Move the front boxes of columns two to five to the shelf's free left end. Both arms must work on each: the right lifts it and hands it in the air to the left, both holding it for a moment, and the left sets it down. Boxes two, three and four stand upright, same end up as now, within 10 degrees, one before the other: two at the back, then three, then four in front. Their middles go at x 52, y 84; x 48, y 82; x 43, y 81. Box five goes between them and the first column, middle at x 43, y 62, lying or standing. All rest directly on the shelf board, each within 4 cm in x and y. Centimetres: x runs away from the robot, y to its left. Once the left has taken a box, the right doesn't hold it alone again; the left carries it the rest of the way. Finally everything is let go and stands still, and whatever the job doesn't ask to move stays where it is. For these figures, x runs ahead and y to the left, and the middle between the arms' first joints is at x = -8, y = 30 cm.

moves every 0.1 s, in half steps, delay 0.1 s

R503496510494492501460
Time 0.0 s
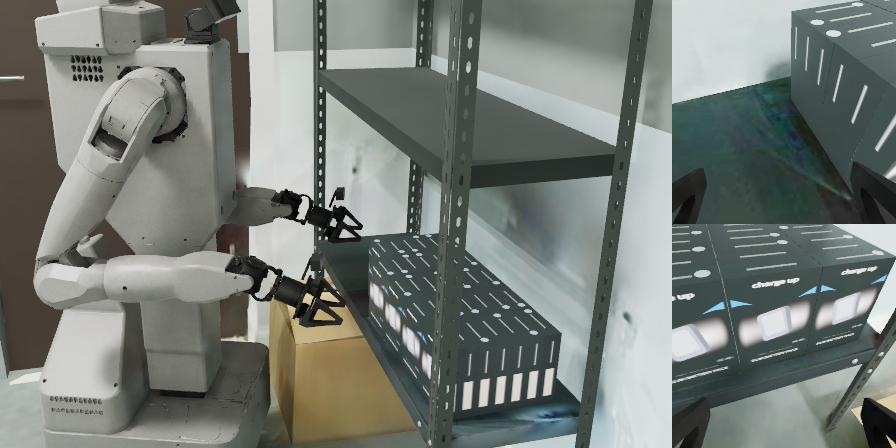C519 R502683614592537491490499400089e345672637 L516683741593536492490504401089e357672750

R508488517490486501460
R511484529482474502469
R514478535474468501489
R517470543470460499500
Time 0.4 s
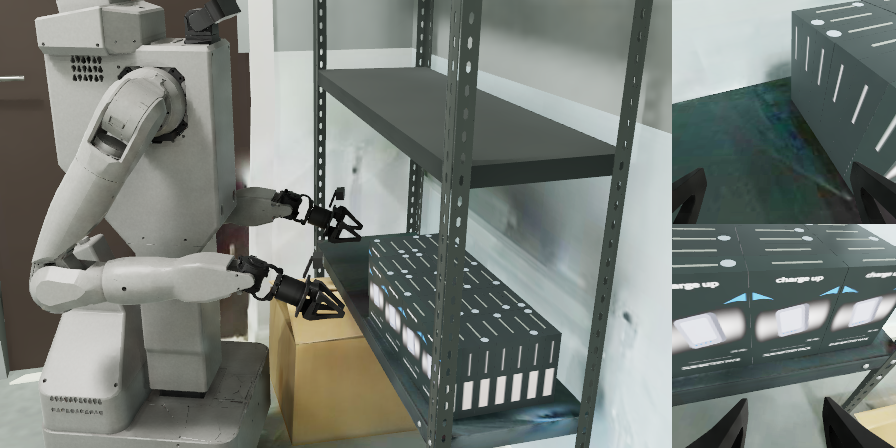C519 R503683619592539499502492400043e345671629 L516683741593536492490504401089e357672750

R518468540470460499500
R515476527478472500500
R517474530476470501500
R518476540474466501500
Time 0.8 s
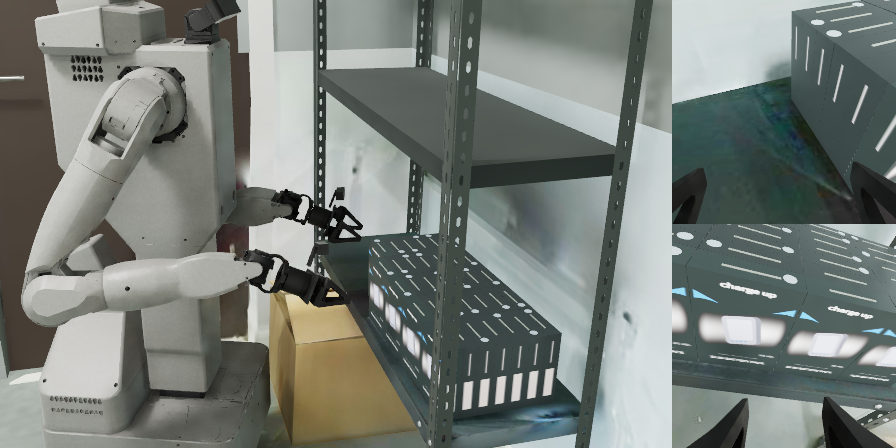C519 R505680627590541514525475407043e349670610 L516683741593536492490504401089e357672750

R516478535480470500500
R523474526476470499500
R524476538470464499500
R526476556468454501500
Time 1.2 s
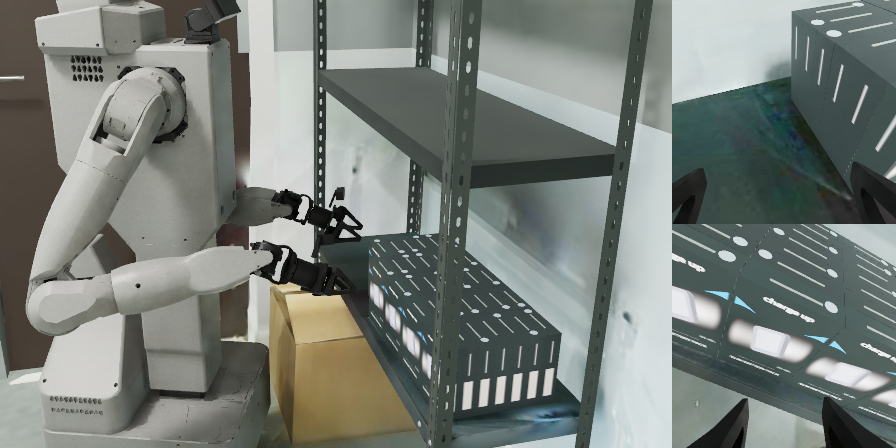C519 R507678636584547527546463419043e357668595 L516683741593536492490504401089e357672750

R533470543466456498500
R536472538466456498500
R539476542464456500500
R535482545468458499500e620470435
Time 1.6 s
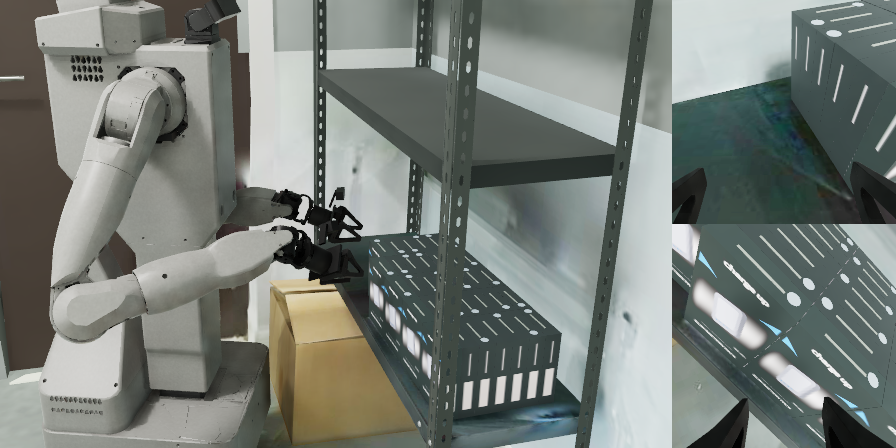C519 R510675647573555541568451446043e375664578 L516683741593536492490504401089e357672750

R532482533472466499500e599474451
R531482531474468499500e599476462
R530482521477474496500e583478471
R531482525479474496500e582480479
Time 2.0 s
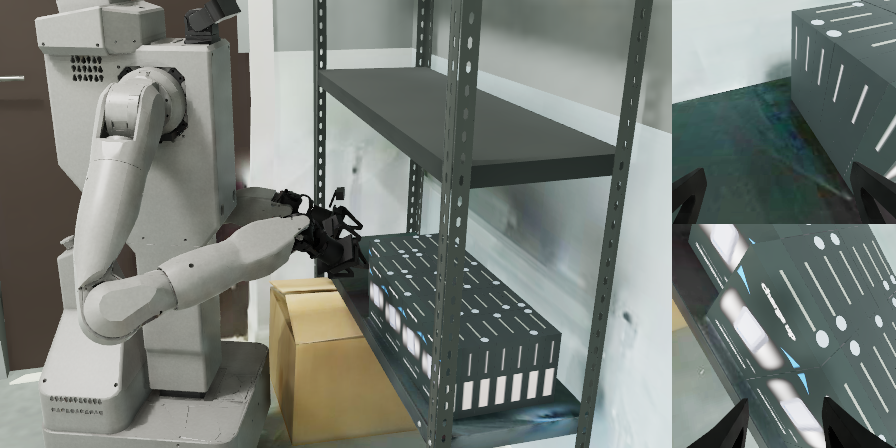C519 R513675655562563547578446470043e391661570 L516683741593536492490504401089e357672750

R528486519484478498500
R529484523484476498500
R526486519484480498500
R529488525482476498500
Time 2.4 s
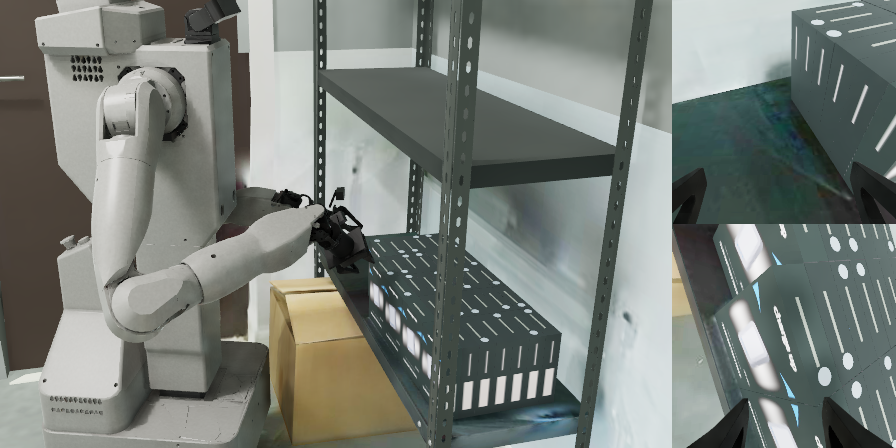C519 R516675661553569549582444491043e404658568 L516683741593536492490504401089e357672750

R531488531480472498500
R530486521486482497500
R530480519489486495500
R520492522488482499500
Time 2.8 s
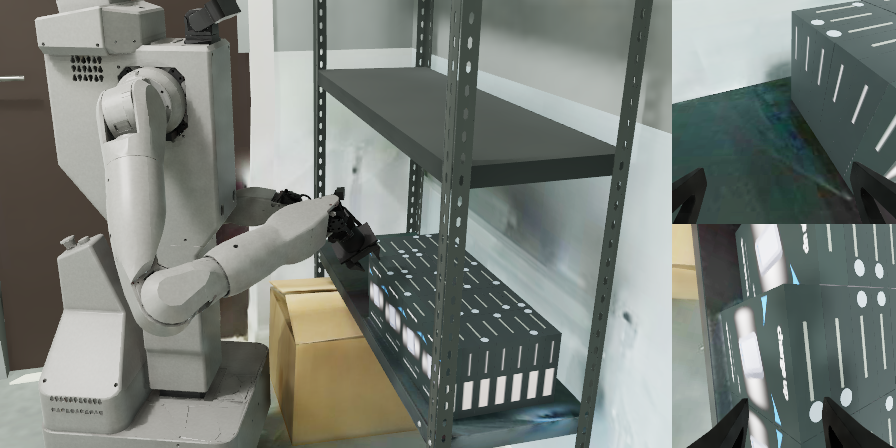C519 R520675665544576548583445510043e417656569 L516683741593536492490504401089e357672750

R516496518490484501500
R520484514494490497500
R513488505496496496500
R510492499
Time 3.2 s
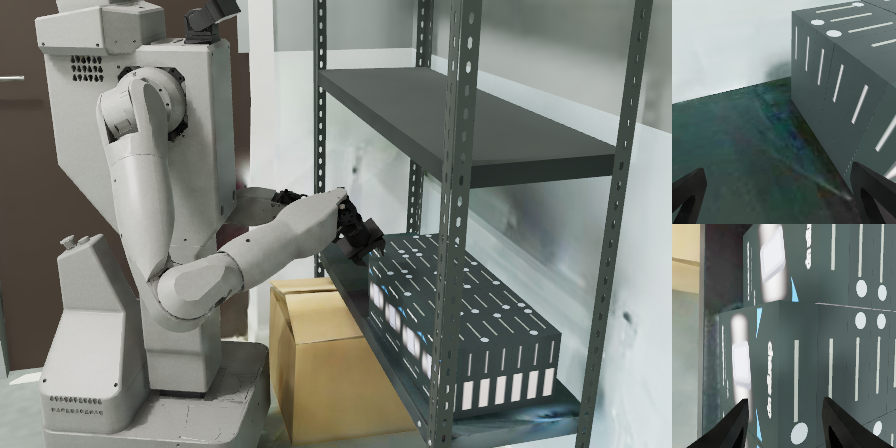C519 R522675669540578548582446521043e423655570 L516683741593536492490504401089e357672750

R504496500
hold
R502496500
hold
R510520497
R517544494500502500500
R512550495
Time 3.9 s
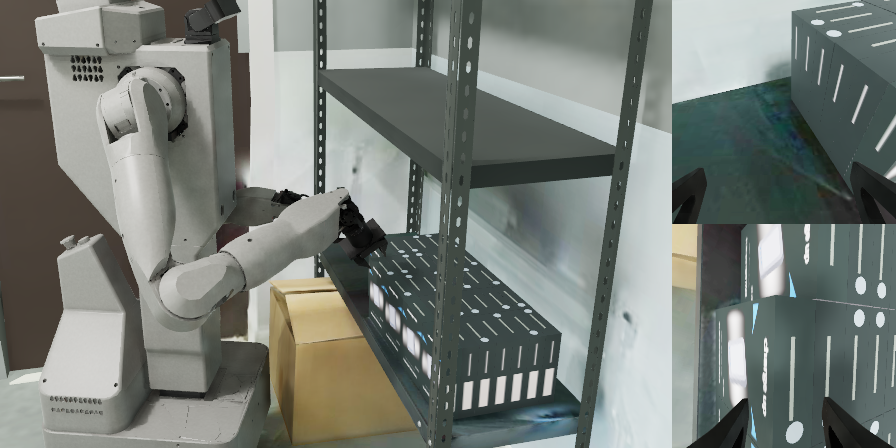C519 R524676668540579547581446522043e424655571 L516683741593536492490504401089e357672750

R500542502
R494536503
R494530501
R490524501
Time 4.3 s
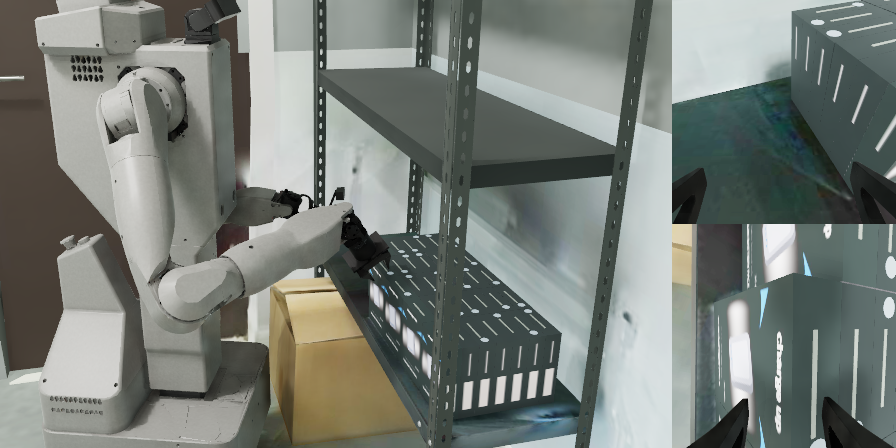C519 R526683668541578547581445520043e422656572 L516683741593536492490504401089e357672750

R488524499
R486522499
R486522499
R486522497
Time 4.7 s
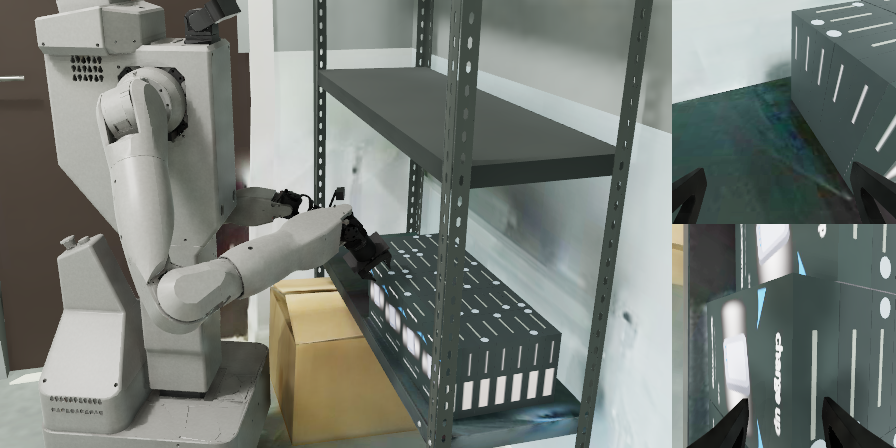C519 R526683668543577547580443520043e421657571 L516683741593536492490504401089e357672750

R486522497
R486522499
R486522499
R486522499
R486522497
R473526495502500496500
R461530492505500485500
R441534490506500477500
R430536483505500473500
R426534484507498473500
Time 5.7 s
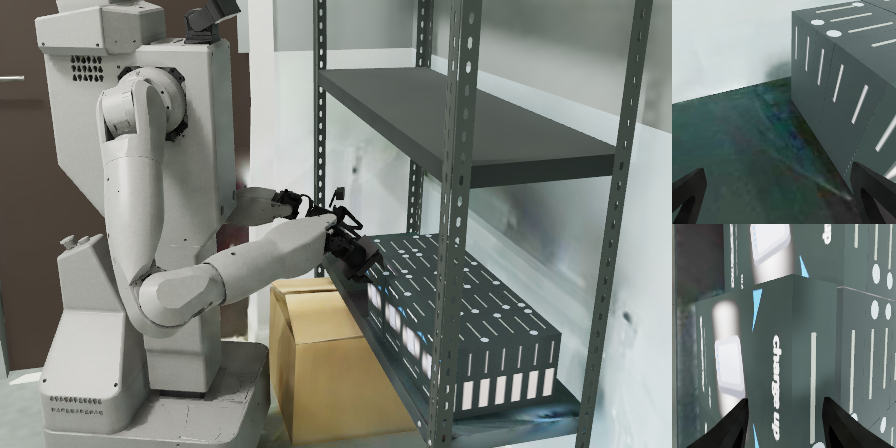C519 R523684667557565550568429516043e411657568 L516683741593536492490504401089e357672750

R424532484507498473500
R438506486503498490500
R455480491
R483476496498498504508
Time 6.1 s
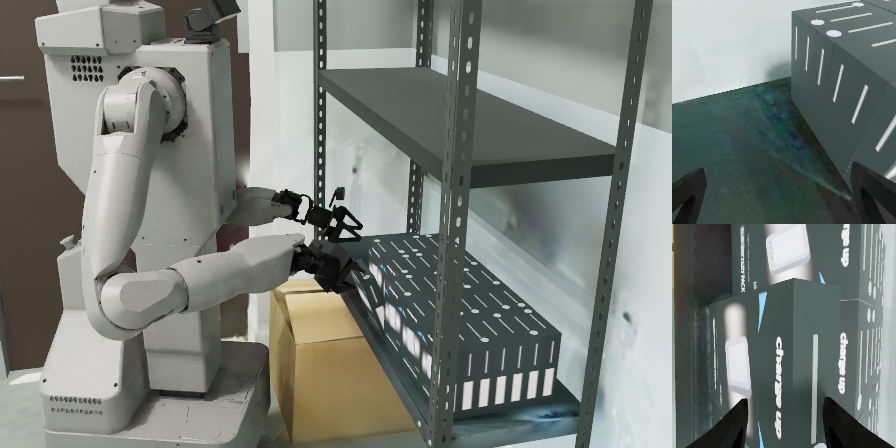C519 R511685665565554553557419513044e396654562 L516683741593536492490504401089e357672750

R502484498500500498508
R514486501498502504500
R523484504497502510500
R523490504495500525500
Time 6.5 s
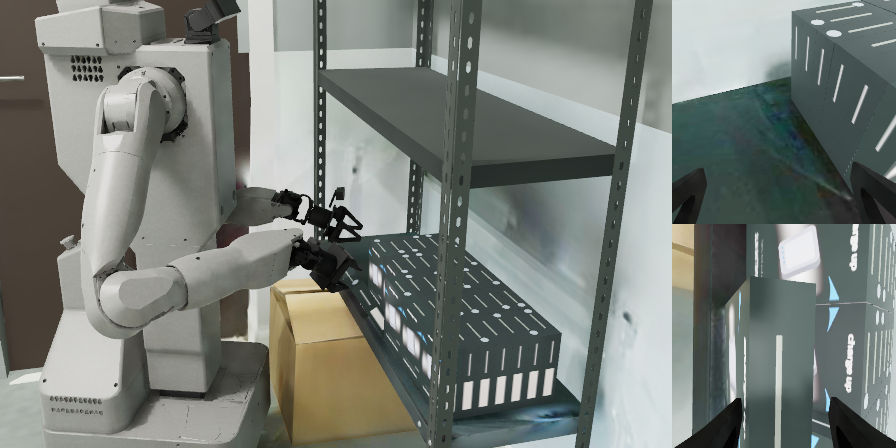C519 R510685664562559552561422516051e398653561 L516683741593536492490504401089e357672750

R519498506494500535500
R517510506490500539500
R523512508490500537500
R519512510492500535500
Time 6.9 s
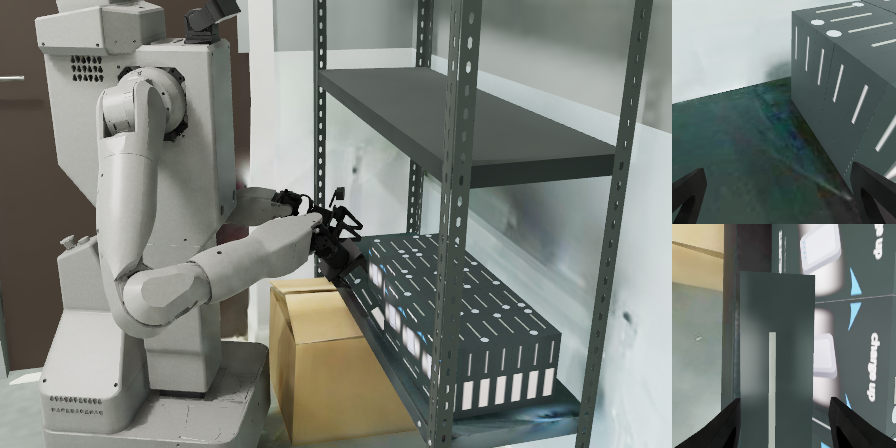C519 R512686665544576547579442520051e409654565 L516683741593536492490504401089e357672750

R519506510493502531500
R513500507496502517470
R508496503500500502470
R500498500502500498483
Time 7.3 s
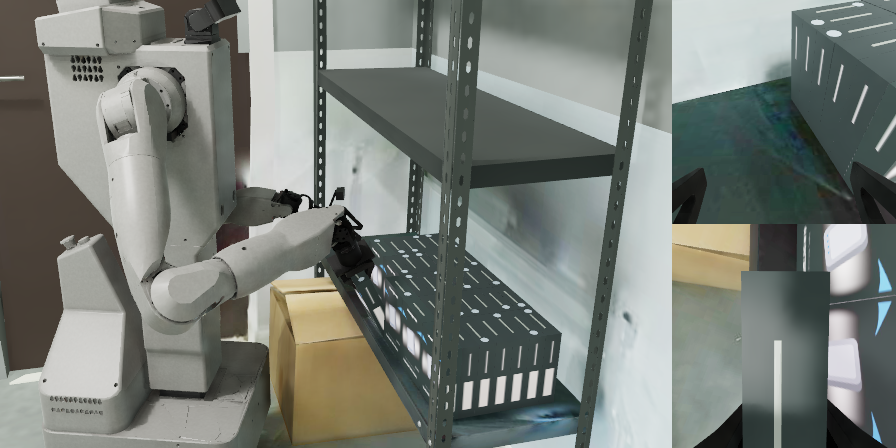C519 R514688666529585543588458523038e419656569 L516683741593536492490504401089e357672750

R498500500500500500486
R498500500500500500486
R500500500500500500486
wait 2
R494488499 L481504496502506498483
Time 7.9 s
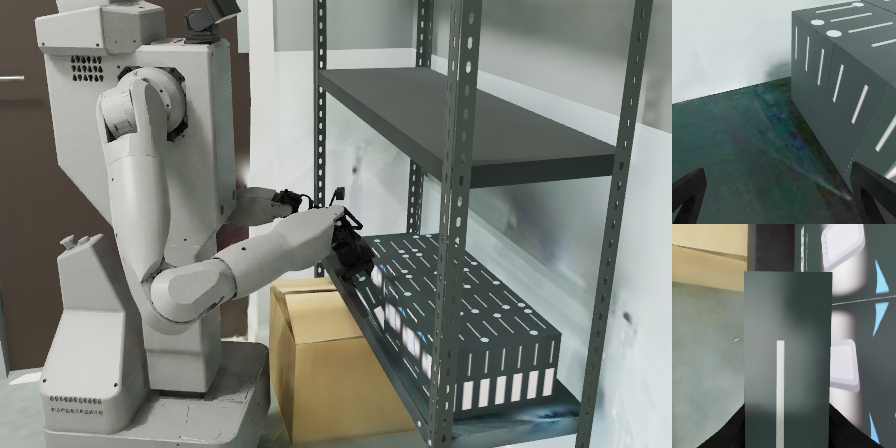C519 R514688666530585544588458522036e419656569 L516683741593536492490504401089e356671751

R488478497 L463510494504510496483
R471466495 L432522485509520493492
R461458490 L413530477513526493500
R457458488500492498490 L401534454515534490500
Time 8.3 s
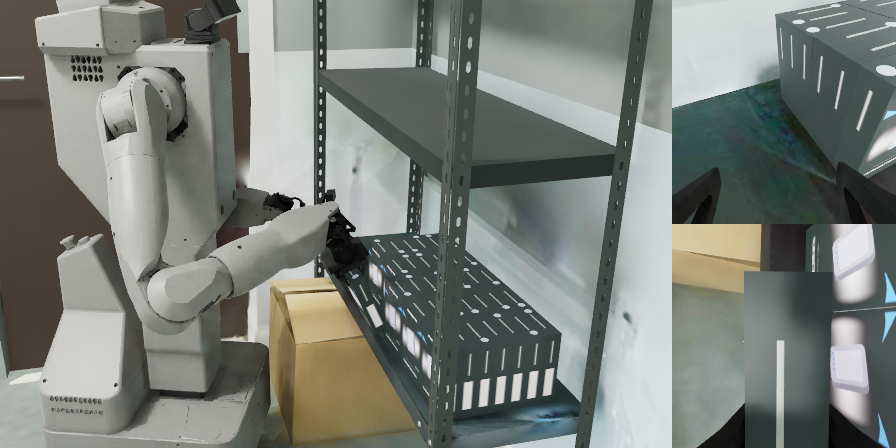C519 R509685666528586543589460523036e417654567 L509685739594531485482508402071e349667756

R455464489500486500490 L401532440517538488500
R474474501500472502490 L419528414515538488500
R495480509498462502490 L438522404515536488500
R515482512496460500490 L464512391513532489500
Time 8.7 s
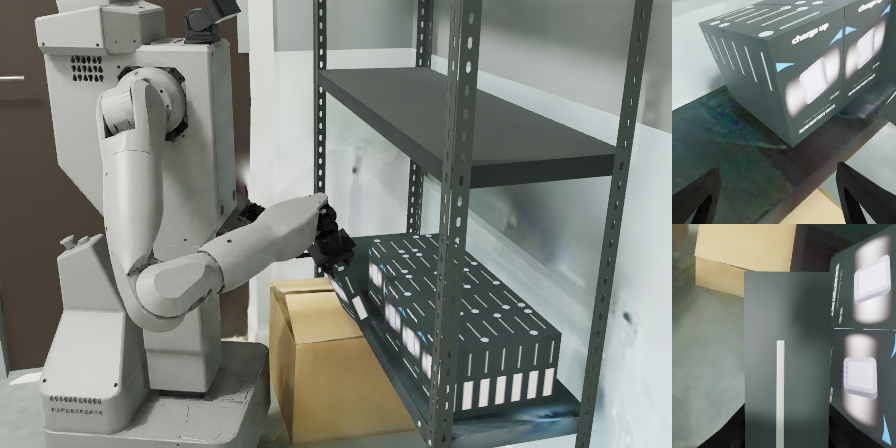C519 R500681665518587546585463537036e416650562 L491689724590525464459521411071e338657767

R526478517498462498490 L487504391511528489500
R524480522500460500490 L508496389509524489500
R519482524500458502490 L522490387509522489500
R520484520500466502490 L524490407507516491500
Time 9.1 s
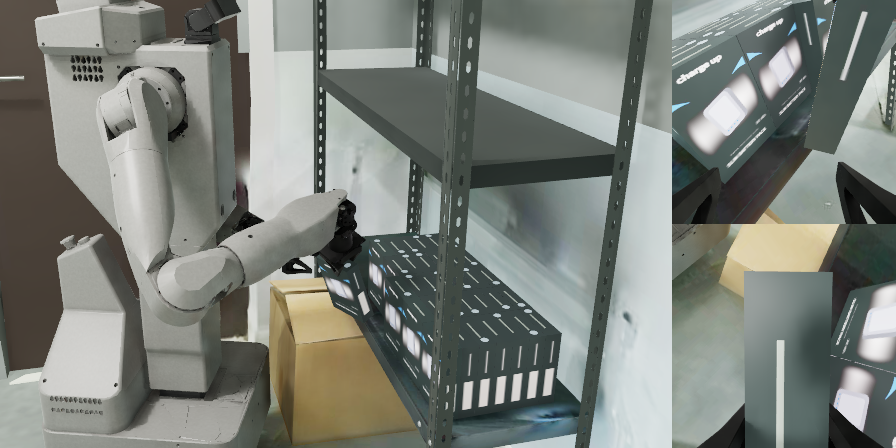C519 R502680667502588547571466561036e425649565 L488691701583522449444530423071e343660769

R520482518500472500490 L525490427505512491500
R499484526502484498490 L530498457504504496500e543528489
R477488535 L535506470
R473492531 L531504485500500500483
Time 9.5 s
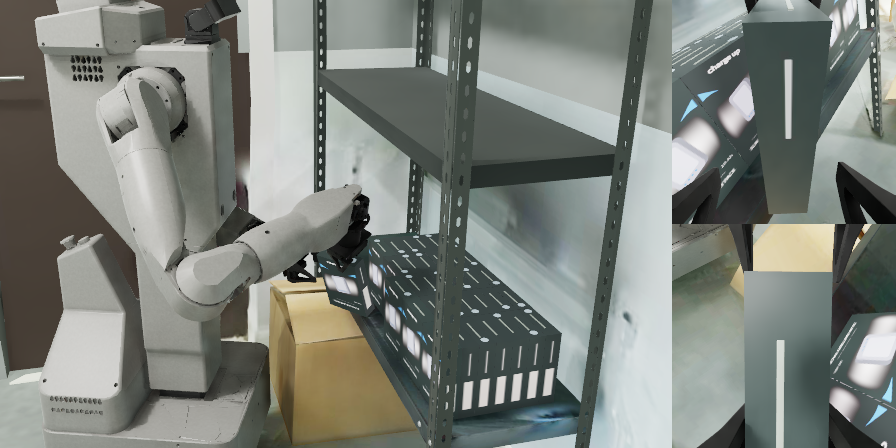C519 R503678670494589546561467572036e432648568 L492690687580521443440535428071e351666766

R478494524 L521502492500500500483
R491496513e506494497 L510500495500500500460
R497494506e508492495 L504502498500500500468
R502490502 L504498500498498498482
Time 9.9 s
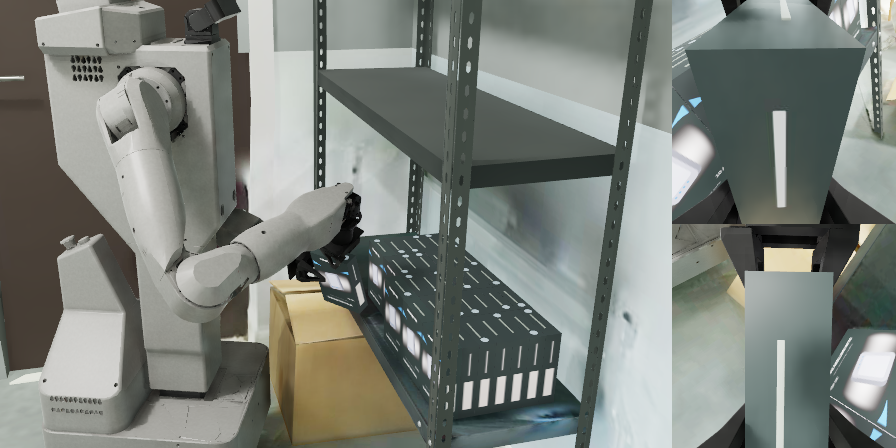C519 R499678674494588547561466572036e432649569 L495691685579521443439535429038e355668765

R498492504 L504498502500498498486
R498494504 L504498502500498500486
R498494504 L504498502500498500486
R498494502 L504498502
R498494502 L504498502
R496496502
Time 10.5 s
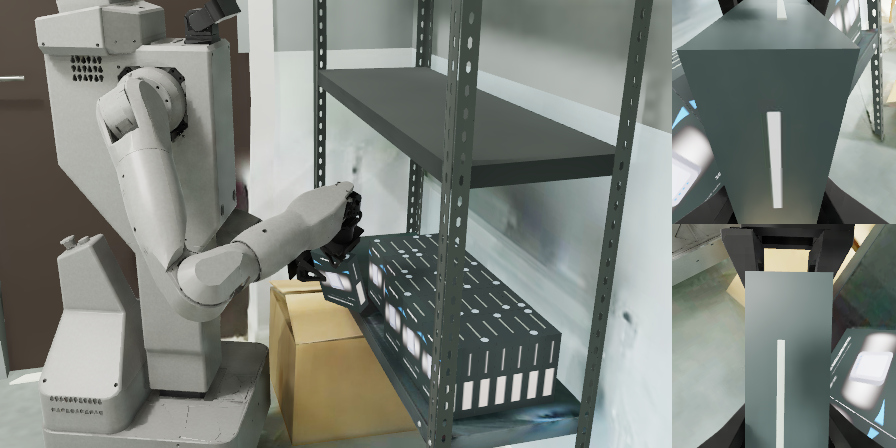C519 R499678674494588547561466572036e432649568 L495691684579521443439535428037e355668764

R496498504
hold
L502502504
L502502504
hold
R498500500500500502520
R498500500500500502520
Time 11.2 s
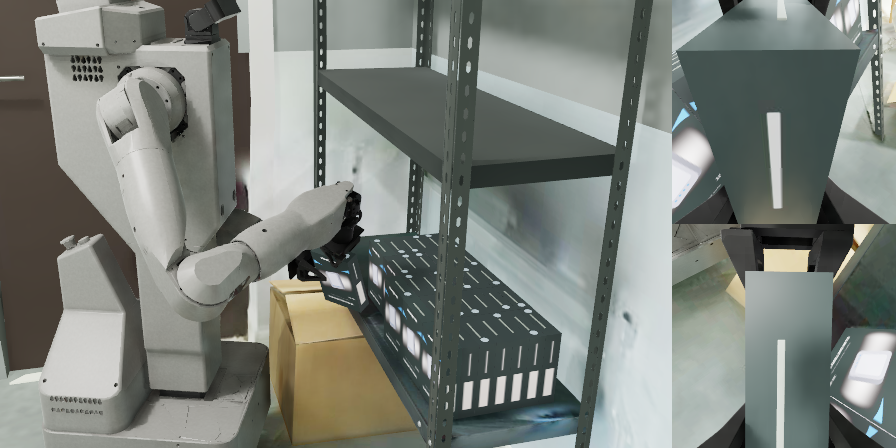C519 R499677674494588547561466572038e432648568 L495691684580521443440535428037e355669764

R504502498498500498515
R511508491 L493488489498506496490
R508504495 L493486489498504496490
R504502498 L497492494
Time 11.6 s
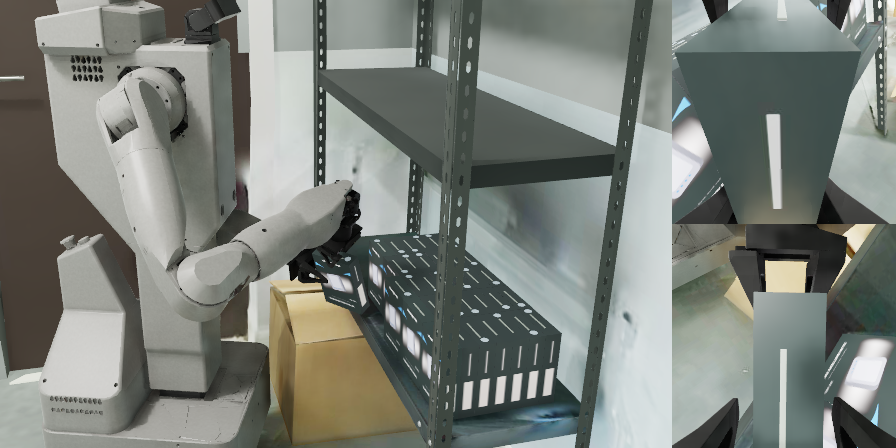C519 R498676675493587548560465572055e432648568 L496692686580522444440535428037e355669764

R504502498
R505478485 L490496505
R505454473 L483494512
R507446471500502498489 L479496534496492500490
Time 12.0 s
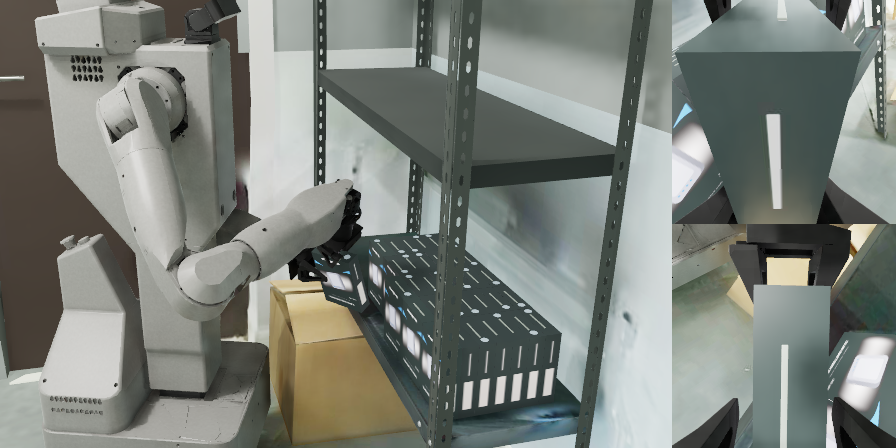C519 R499675674493588548560466572055e433648568 L495690685580521444440535428037e354668764

R507452471500502498489 L478504557496482500490
R507468473500504500493e505466471 L473508583494470501490
R511476473500506498500e503466470 L464504594492466501490
R521484472502510496500 L463504610488460501490
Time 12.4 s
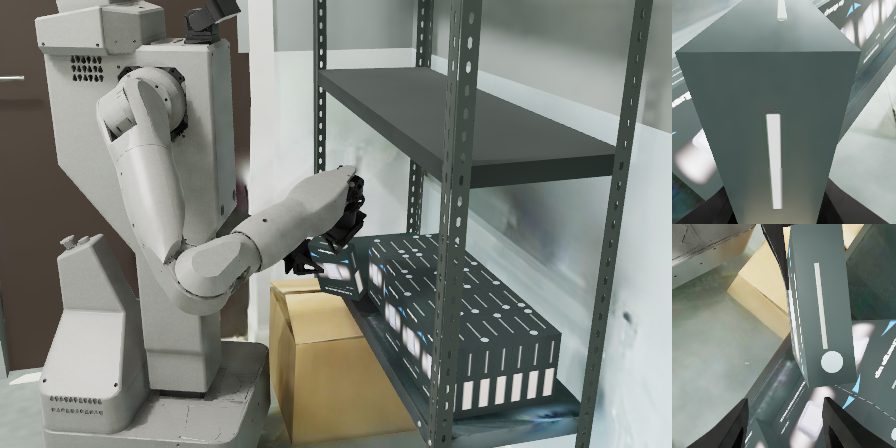C519 R501666669494588548561465571043e434643564 L492690699588518456453534419037e345663765

R524492475504514496500 L466506618488456501490
R524502475504514496500 L481506625488452501490e447464471
R520510476502514498500 L493504621488452499490e466478465
R520512476502514498500 L515500621488452497490
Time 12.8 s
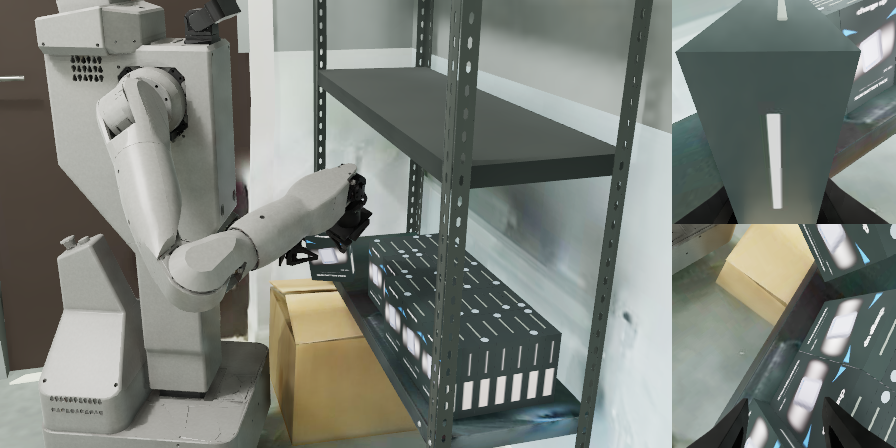C519 R505664665501587550565461565043e432640560 L487691724598515486482526405037e333655759

R526510475502516496500 L527500624488448497490
R525512473502516496500 L544506612488450499490
R523514473504516496500 L561504604488452497490e559552448
R523514471504516498500 L580500596489454495490e586566461
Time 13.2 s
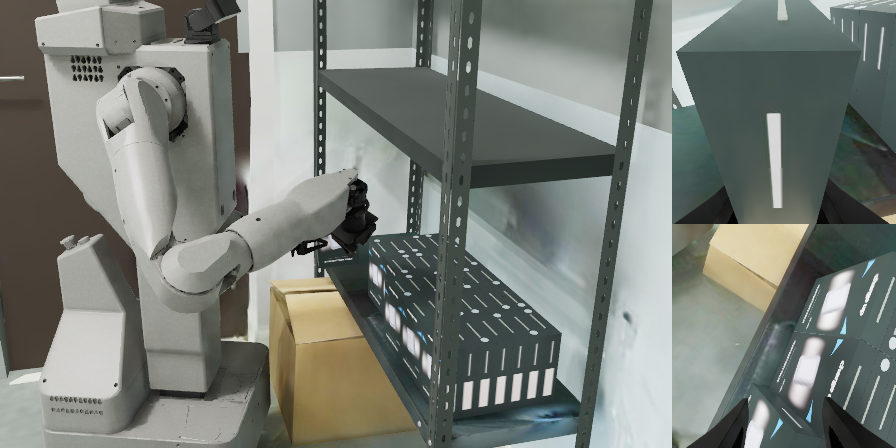C519 R511665661509585551570458557043e430640558 L493691750597515521518518403037e335658748

R521516472502516498500 L592498591492458497490
R525514471502516496500 L604498586492458497490
R523512473502514496500 L613500579487458495490e640572471
R523514471502514498500 L623502580487456495490e659570485
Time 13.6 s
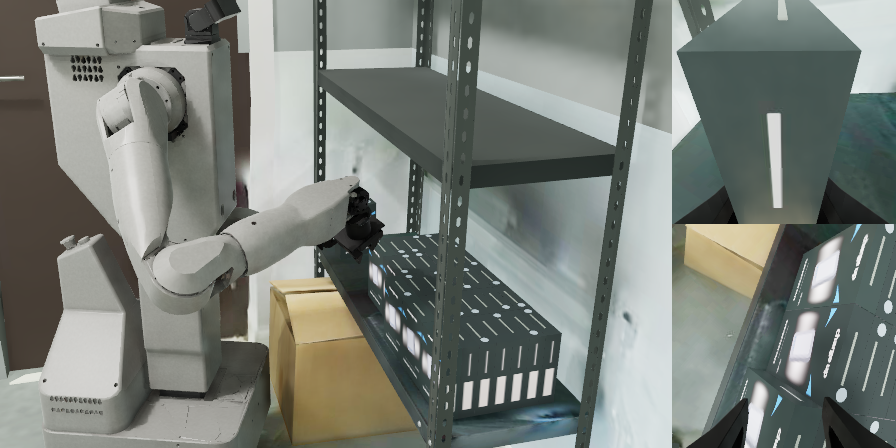C519 R516667656517584552575455549043e426640557 L508692767587515547545512412037e353670741

R525514471504516498500 L636502590490454497490e682566487
R525516471504516496500 L646498603490450497490e705560477
R521518470502516496500 L656496610490444497490e730550466
R521518472502514498500 L662498610488444497490e743536458
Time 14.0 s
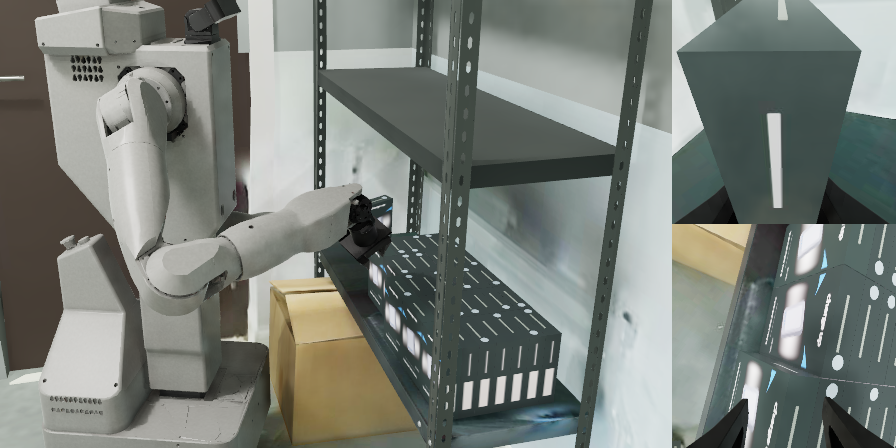C519 R521669651525582551578451539043e424640556 L523693778576517563562507422037e373678738

R523518471502514498500 L669498611486440497490e760522453
R525516471502516496500 L665504597486446497490e752510451
R521516470502516496500 L662508584488452497490e743498456
R517518472502512498500 L646514565490462497490e713490462
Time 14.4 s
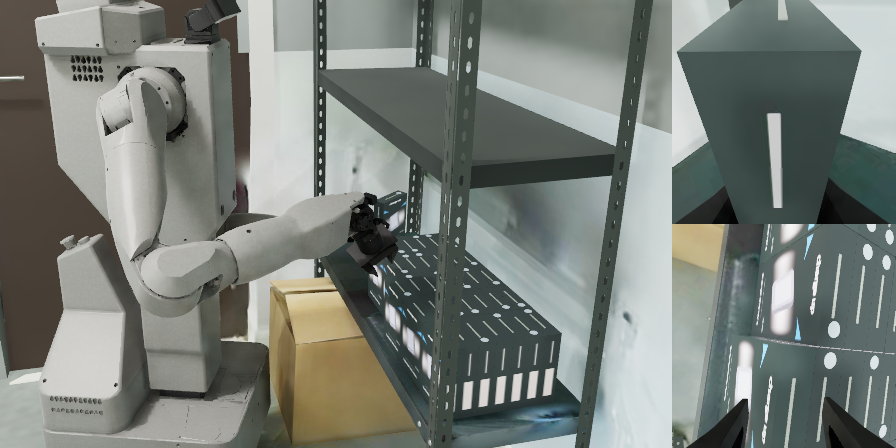C519 R526671646533580550580448531043e422640555 L537694790563518575576505435037e395682734

R517518474502512498500 L628516549490470497490e682484467
R514512480502510498500 L598524532494480499490e638484473
R510510485502508498500 L570528517496488498490e594486480
R507508489 L540528502e551490487
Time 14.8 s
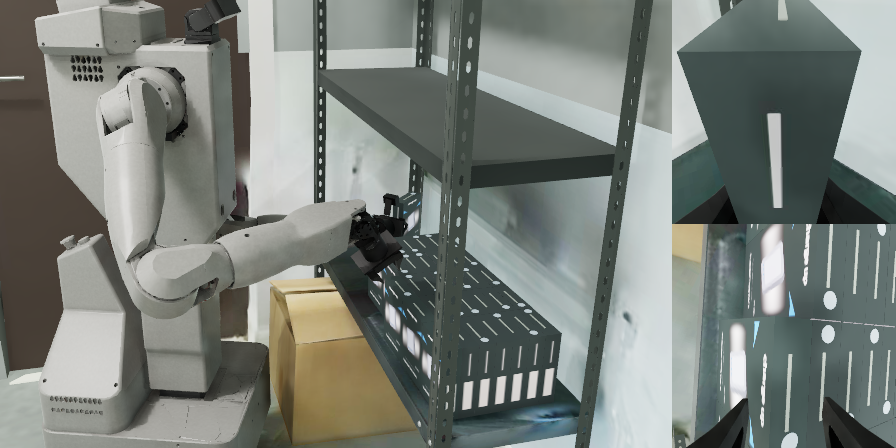C519 R530673643538579549581446524043e420641555 L552698797553521582584501446037e415681731

R505508489 L514524497
R501504494 L502516496
R502502496 L498514498
L498512498
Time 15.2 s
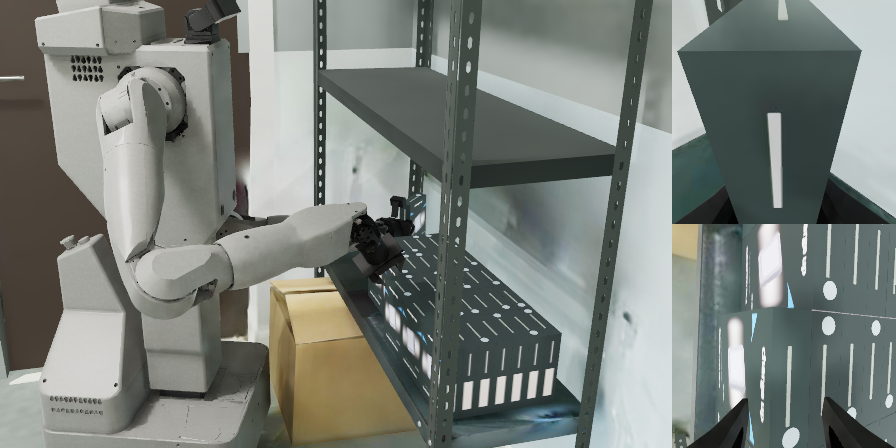C519 R531674641539579548581446523043e420641555 L556699797552520583585499448037e422680729

L498512498
L500512498
L500512498
L500510498
L498510498
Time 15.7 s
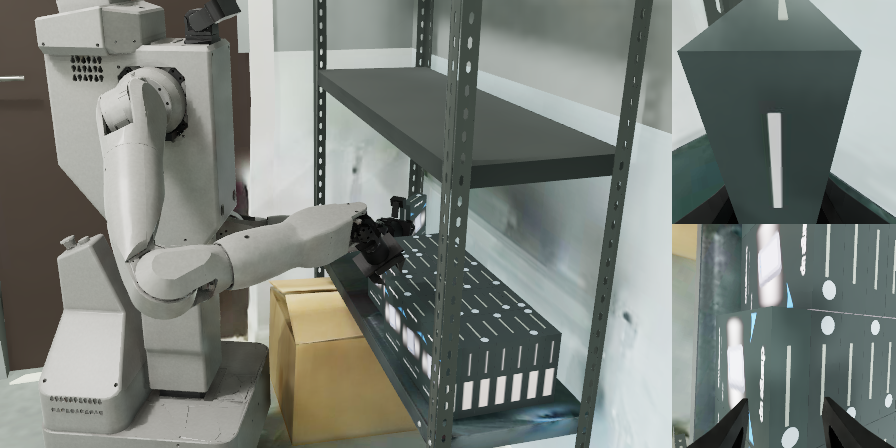C519 R531674641539579548581446522043e420641555 L556699797552519583585500447037e422680729

L498508500
L498508500
L500508498
L498506500
R507524493500502500500 L498504500498500502514
R514546484500504500500 L498502500498500502511
R509552489 L493500493500500502513
